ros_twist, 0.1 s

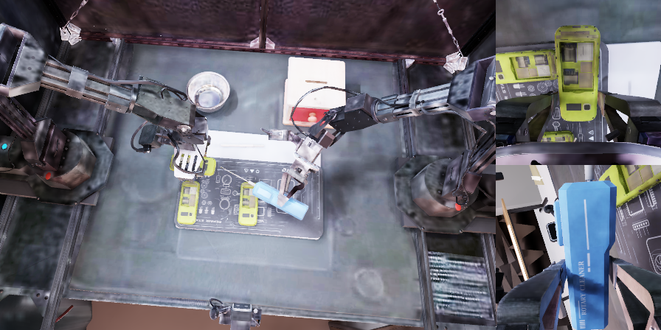R -68 -74 95, -72 50 -48, 40 -26 -88, 35. L 14 128 73, 0 0 -100, 100 -7 0, 46. Camera -293 4 865, 37 1 -93, 7 -100 2

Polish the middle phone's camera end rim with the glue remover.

right_twist: {linear: {x: -0.001, y: -0.003, z: -0.004}, angular: {x: 0.00, y: 0.00, z: 0.00}}
right_gripper: {position: 0.000}
left_twist: {linear: {x: -0.004, y: -0.001, z: -0.002}, angular: {x: -0.01, y: 0.00, z: -0.07}}
left_gripper: {position: 0.001}
